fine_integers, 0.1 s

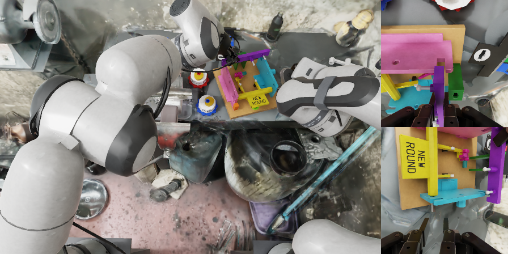R 579 -341 126, 53 13 -84, 81 23 54, 24. L 690 -160 122, 16 -54 -82, 96 28 1, 13. Camera 72 -2 922, 39 0 -92, 2 -100 1
57927,-34096,12638,16454,21581,6233,2404,68983,-15966,12173,15698,20880,-4815,1306

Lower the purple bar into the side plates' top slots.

57941,-34094,12627,16435,21589,6240,2435,69187,-16064,11853,15709,20902,-4804,0
